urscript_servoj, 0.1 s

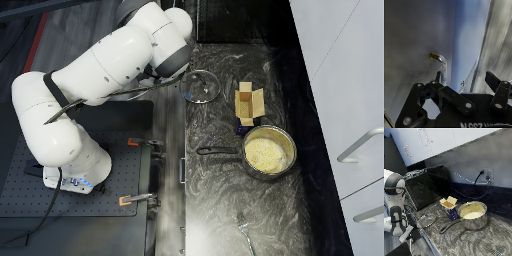R joints 29 68 33 -109 -122 133 61, 277 514 -154, 49 18 -85, -87 1 -50, 87. Camera 334 -343 938, 1 47 -88, 100 -3 0
servoj([0.5122, 1.1805, 0.5831, -1.9066, -2.1376, 2.3195, 1.0669])
rq_move(1)

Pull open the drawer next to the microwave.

servoj([0.5444, 1.1892, 0.6209, -1.9808, -2.1912, 2.2976, 1.1982])
rq_move(0)
